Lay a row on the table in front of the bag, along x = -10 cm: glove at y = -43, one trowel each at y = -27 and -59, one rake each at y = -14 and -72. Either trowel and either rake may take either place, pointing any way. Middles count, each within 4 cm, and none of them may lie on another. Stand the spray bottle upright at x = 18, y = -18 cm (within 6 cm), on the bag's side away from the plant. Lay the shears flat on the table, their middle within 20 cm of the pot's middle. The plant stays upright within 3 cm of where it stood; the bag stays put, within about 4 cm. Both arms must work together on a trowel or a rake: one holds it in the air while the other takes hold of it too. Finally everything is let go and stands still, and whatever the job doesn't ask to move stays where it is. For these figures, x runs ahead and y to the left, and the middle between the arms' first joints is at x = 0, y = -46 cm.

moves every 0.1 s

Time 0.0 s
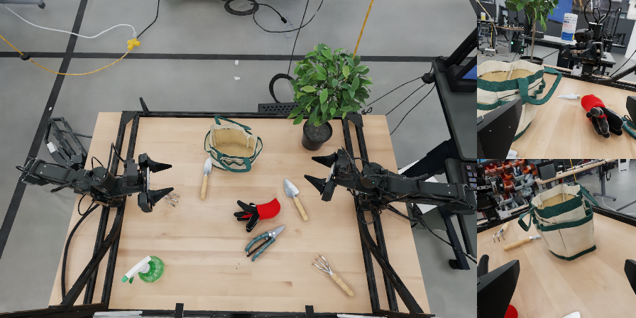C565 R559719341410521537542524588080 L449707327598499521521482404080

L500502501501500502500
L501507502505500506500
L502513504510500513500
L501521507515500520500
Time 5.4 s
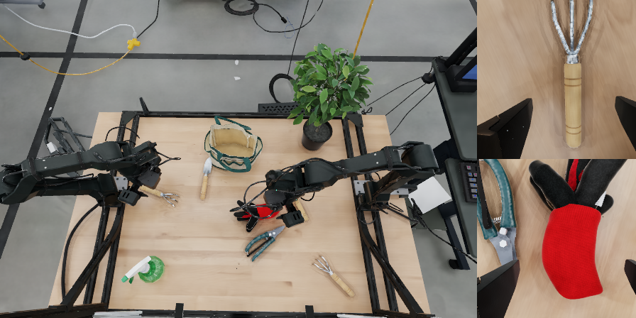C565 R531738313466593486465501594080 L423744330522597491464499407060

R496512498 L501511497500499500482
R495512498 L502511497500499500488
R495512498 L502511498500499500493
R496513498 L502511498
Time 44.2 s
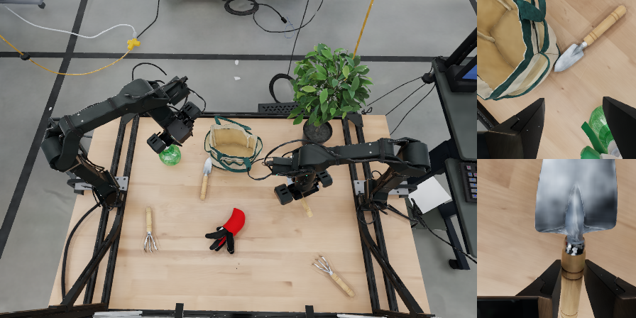C565 R556738321509597479592500539016 L459709358531595493425520437044

L557510463516547509500
L556512455516547508500
L552515448516546508500
L547516442516545507500
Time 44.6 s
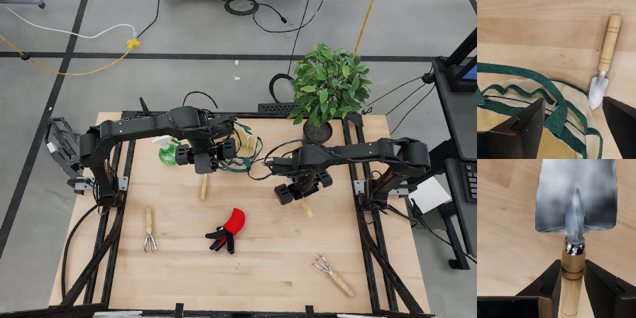C565 R556738321509597479592500539016 L481715340516599499401516500044

L541517439515543506500
L534517439514540505500
L526516441513535504500
L519514447511530503500
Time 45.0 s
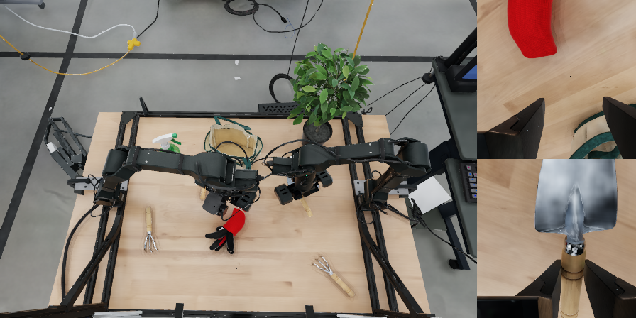C565 R556738321509597479592500539016 L493722316512599509416505553044

L513512456509524502500
L509509467506518501500
L505505480504511501500
L502502493502504500500
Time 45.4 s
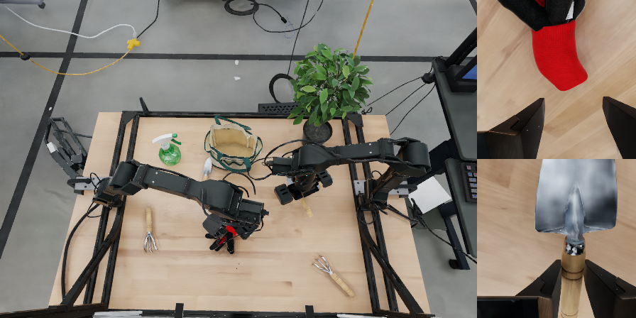C565 R556738321509597479592500539016 L497725305512598514429499571044

hold
hold
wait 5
R499500500
R495499500500503500490
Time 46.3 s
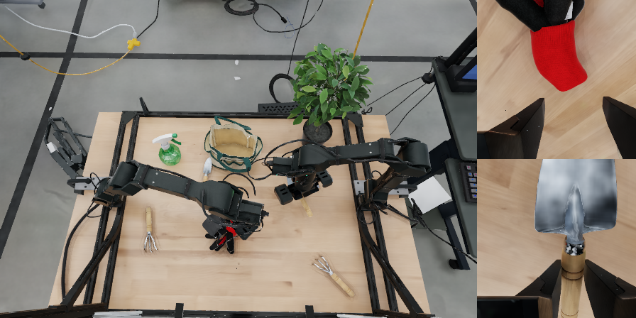C565 R555738321509597479592500539016 L497725305512598514429499571044

R489498500501507500490
R483497500502511500490
R479496499502514500490
R474496500502517500490
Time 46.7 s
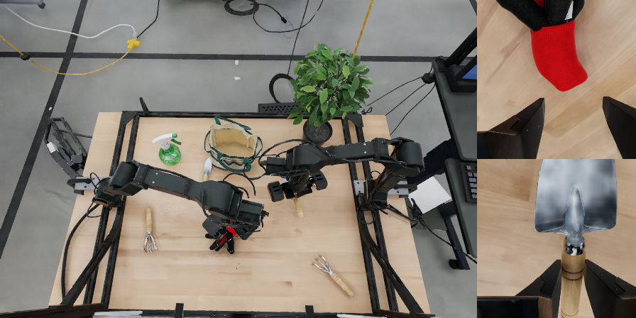C565 R548737321505598480597500523016 L497725305512598514429499571044

R471495500501519500490
R469495499501521500490
R466495498501523500490
R465496497501524500490
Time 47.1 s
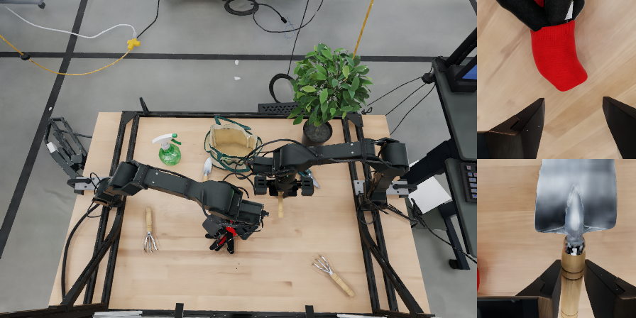C565 R535735320499598481600500493016 L497725305512598514429499571044

R465496497501524500490
R466497496500524500490
R466497496500524501490
R467498496499523501490
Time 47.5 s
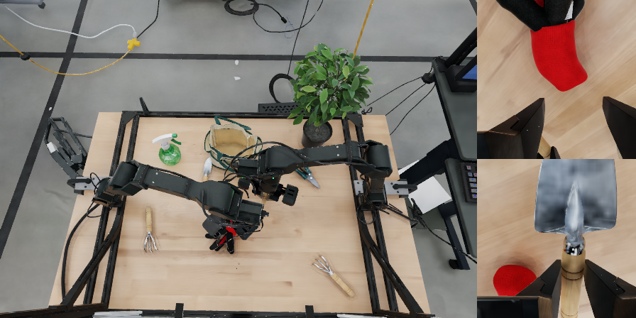C565 R523734319493598483594500465016 L497725305512598514429499571044

R469498495499522501490
R472499495499521501490
R475499495499519501490
R479500496498516501490
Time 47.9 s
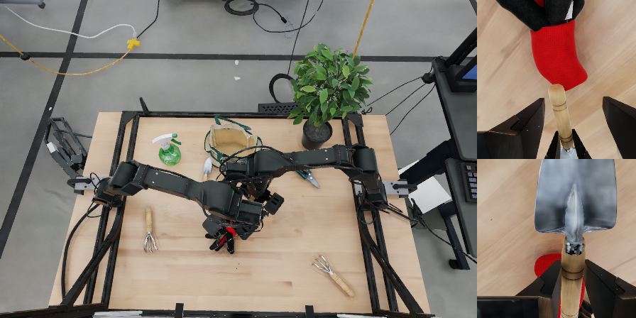C565 R511734316487598484578501437016 L497725305512598514429499571044

R483500496498512500490
R488500497499509500490
R493500499500506500490
R498500499
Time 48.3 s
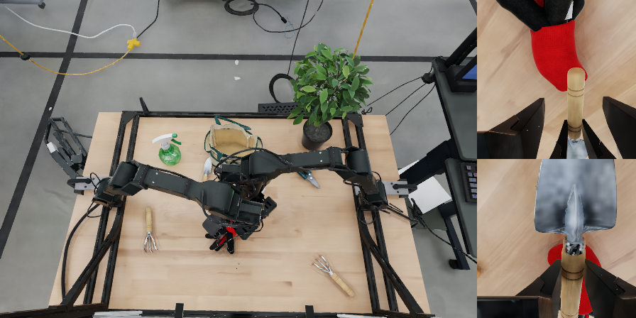C565 R506734315485598485570500429016 L497725305512598514429499571044

hold
hold
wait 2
L500503501
L499507502
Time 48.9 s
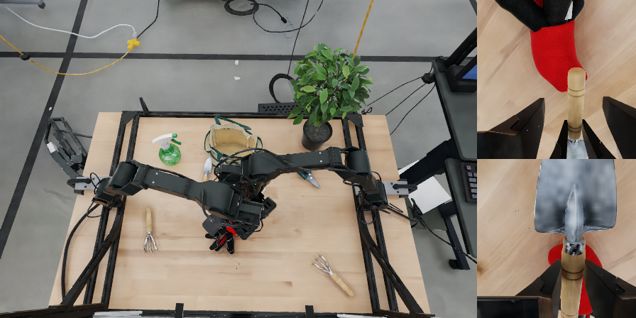C565 R506734315485598485570500429016 L496726305512598514429499571044

L499507503
L499507503
L499506502
L499506502
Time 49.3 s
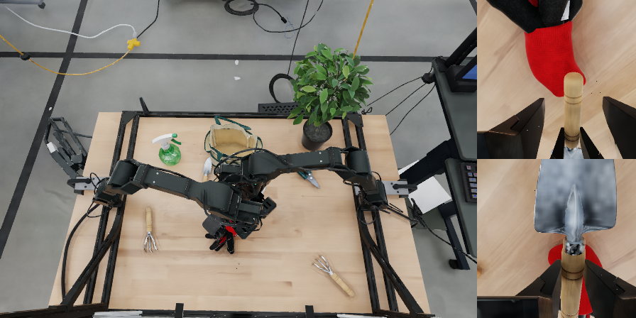C565 R506734315485598485570500429016 L496729306512598515429499571044

L499505502
L500504501
L500504500
L500505501
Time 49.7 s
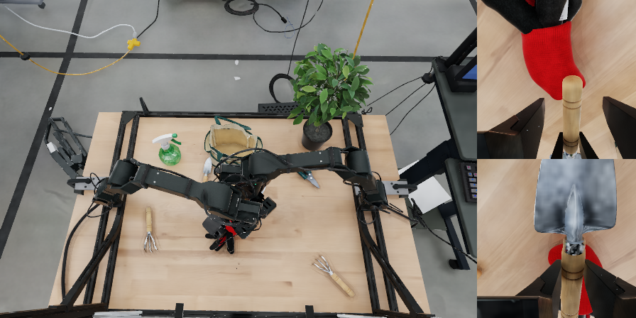C565 R506734315485598485570500429016 L496731307513598515429499571044

L500505501
L501504501
L500503501
L500504501
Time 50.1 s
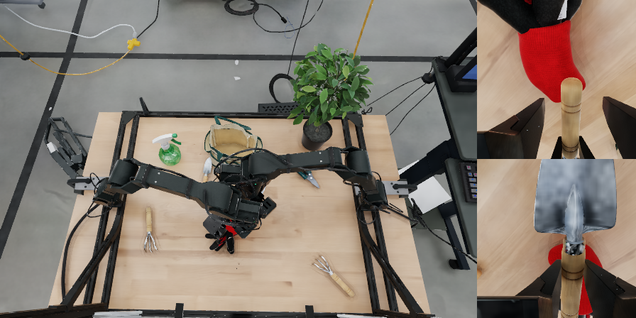C565 R506734315485598485570500429016 L496732307513598515429499570044

L500504500
L501504500
L501505501
L501505501
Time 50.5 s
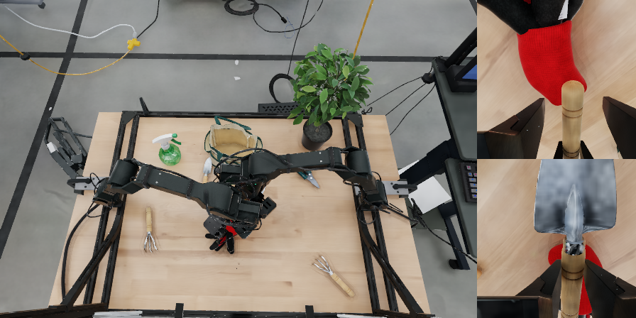C565 R506734315485598485570500429016 L496733307513598515429499571044

L500503500
L500502500500501501460
L500501500500501501460
L500500500499500500469
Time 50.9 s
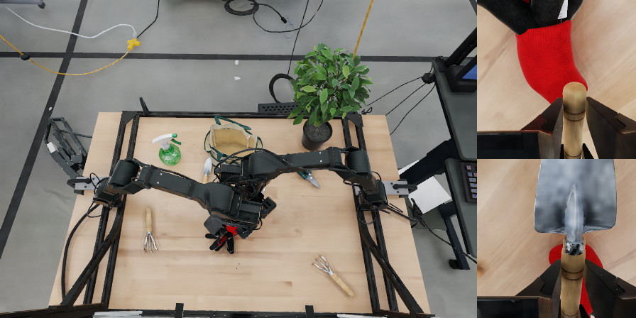C565 R506734315485598485570500428016 L496734307512598515430498571016

L500500500499500500485
L500500500500500500485
L500499500500500500485
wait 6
L500500500500500500527
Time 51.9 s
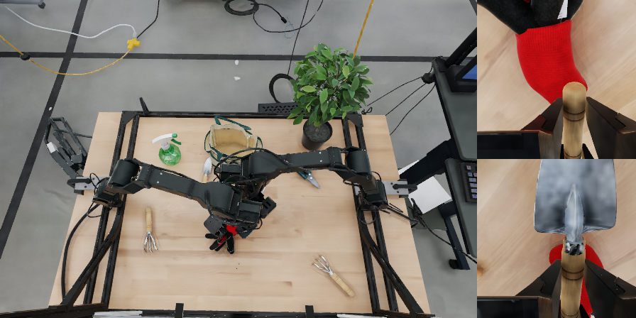C565 R506734315484598485570500428016 L496734307512598514429499571018

L500500500500500500527
L500495499500500500523
L501490497500500500506
L500488497
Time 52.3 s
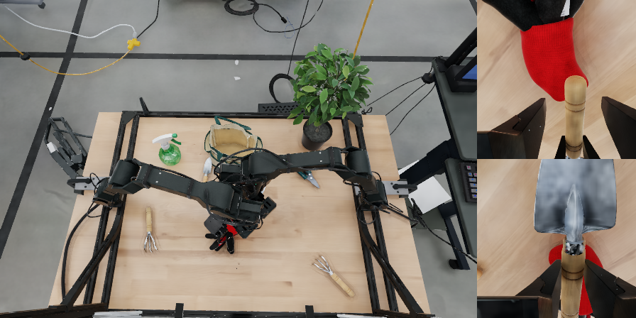C565 R506734315485598485570500428016 L497731307512598514430499571042

L499489497
L499488498
L498488498
L498493499
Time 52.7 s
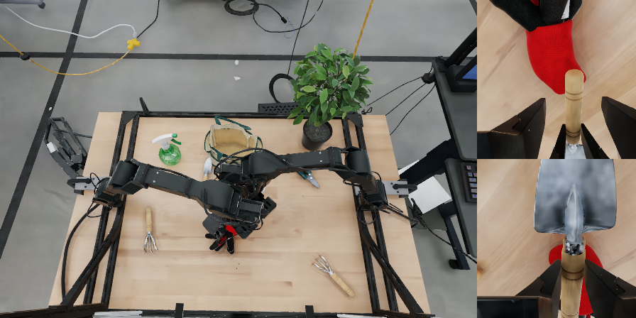C565 R506734315485598485570500428016 L496727306512598514430499571042

L499498500
hold
hold
L496497500
L485489503
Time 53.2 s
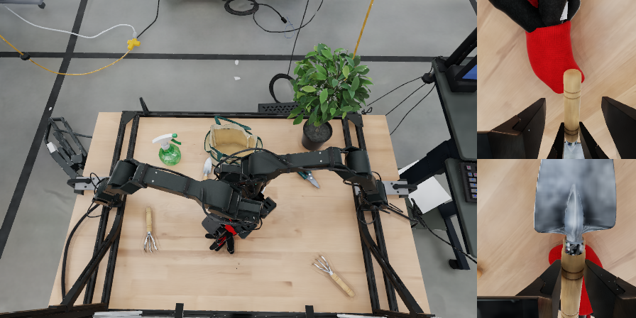C565 R506734315485598485570500428016 L495726306512598514430499571042

L471478507
L459473509
L452472511
L448475512
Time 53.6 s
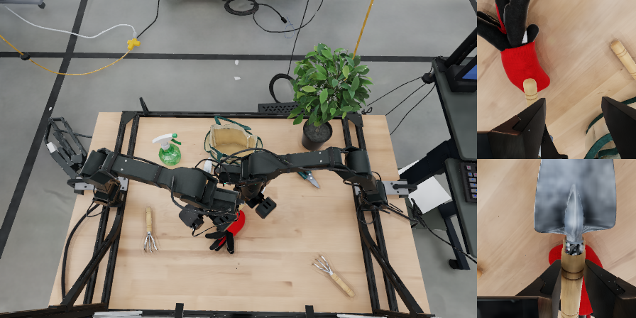C565 R506734315485598485570500428016 L481716309512598514430499571042

L451480512
L460487510
L474494506
L489498502
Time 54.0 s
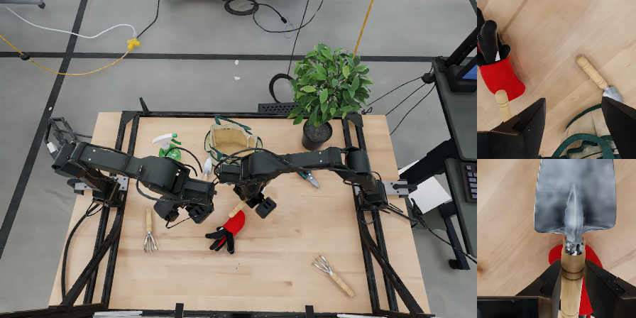C565 R506734315485598485570500428016 L465709313513598514430499571042

L497500500
hold
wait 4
R503501496500497500490
R511502485500488500490
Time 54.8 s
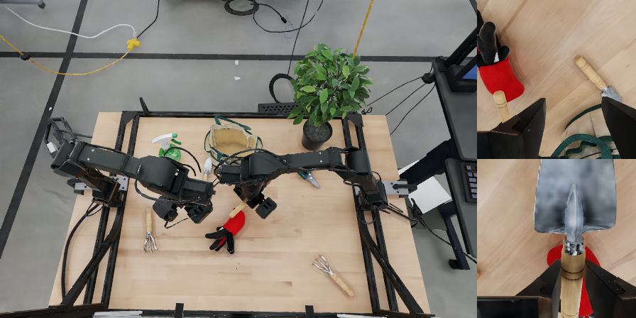C565 R507735314486598485572500430016 L465709313512598514430499571042

R523505472500478500490
R534507462500469500490
R542508459500465500490
R545509461500464500490
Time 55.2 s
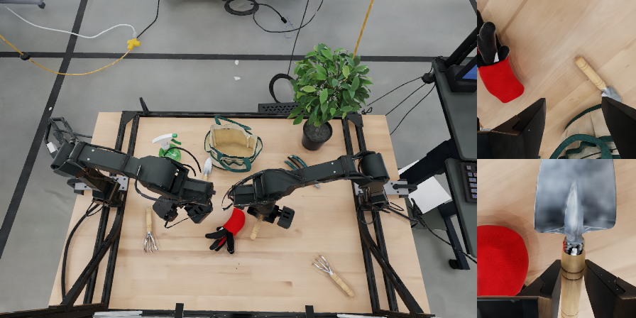C565 R522737300493598480594500466016 L465709313512598514430499571042

R543509467499466500490
R537507475499472500490
R524504486499483501490
R510502494500493501490
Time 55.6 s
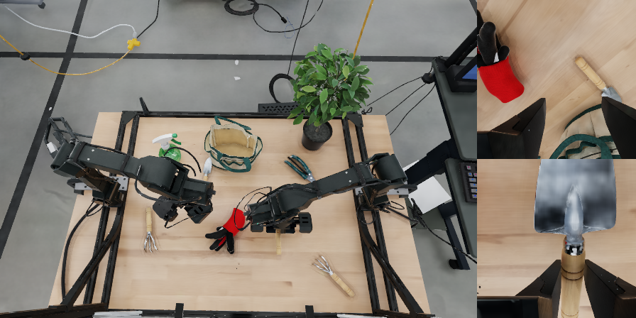C565 R534739291500597478600500499016 L465709313512598514430499571042

hold
hold
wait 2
R500505500
R500511500
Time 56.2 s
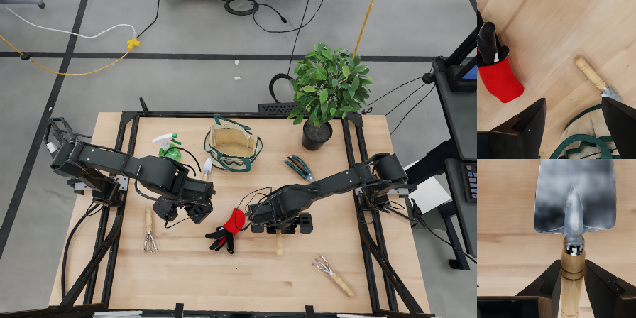C565 R534740291500597478600500499016 L465709313512598514430499571042

R500514500
R500515500
R500514501
R500514500
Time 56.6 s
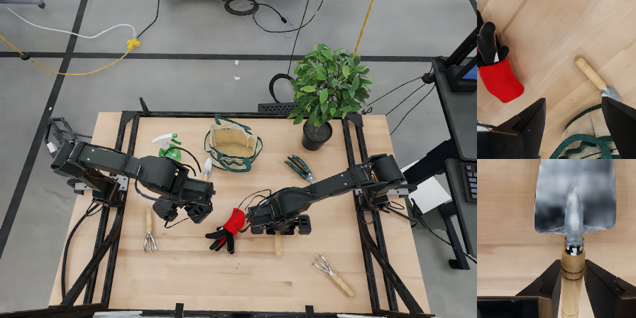C565 R534746291500597478600500499016 L465709313512598514430499571042

R500514500
R500514501
R500509501
R500507500
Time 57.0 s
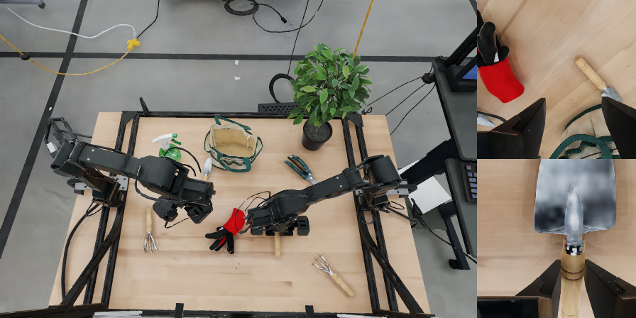C565 R534751291500597478600500499016 L465709313512598514430499571042

R500508500
R500509501
R500507500
R500504500500500500525
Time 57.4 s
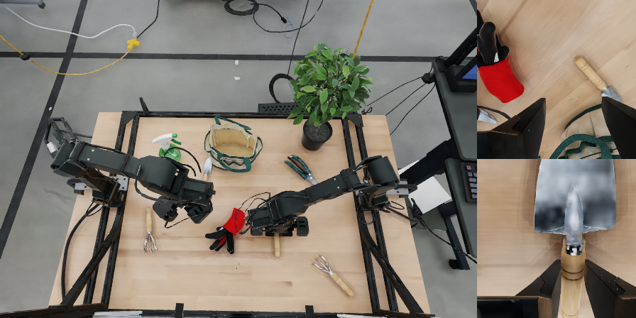C565 R534753291500597477600500499017 L465709313512598514430499571042

R501502500500500499525
R500500500500500499521
hold
hold
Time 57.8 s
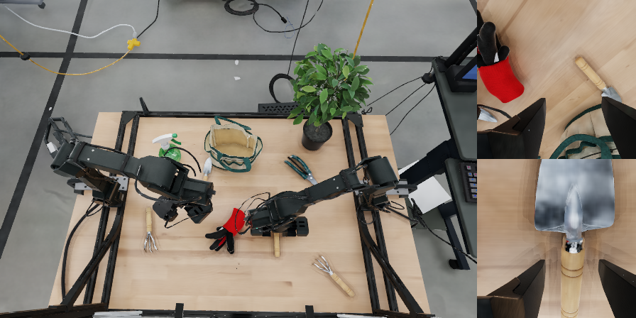C565 R534754291500597478600500499040 L465709313512598514430499571042

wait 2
R500496501
R500491502
R500488503
R500488503
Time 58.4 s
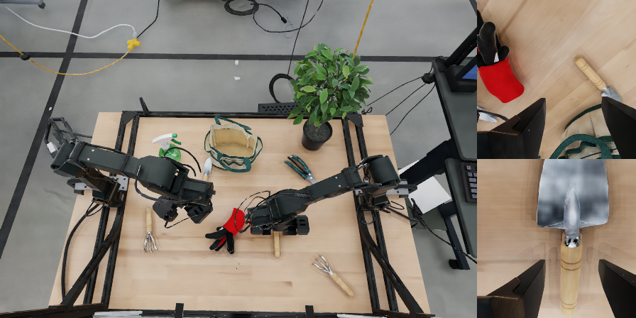C565 R535750292501597478600499499040 L465709313512598514430499571042

R499489502
R499488502
R500488502
R500488503
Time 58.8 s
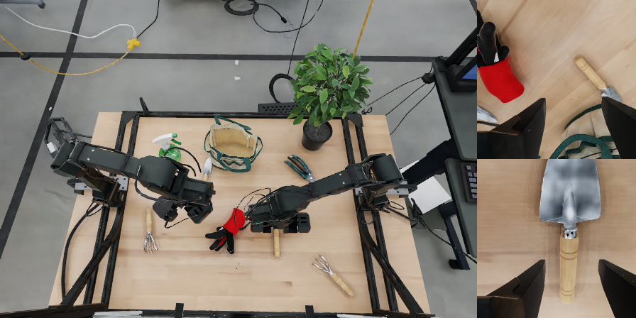C565 R534746293501598478600499499040 L465709313512598514430499571042

R500493502
R500498500
hold
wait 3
L504509505498494500500
